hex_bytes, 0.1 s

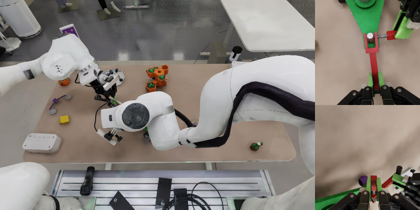R -174 644 379, -33 81 48, -74 -54 40, 12. L -223 659 470, 39 89 -23, -48 -1 -88, 12. Camera 721, -2 83 56, 100 2 0

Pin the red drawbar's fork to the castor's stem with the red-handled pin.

7DD7FE809800800800FE9800800800800800800FF7
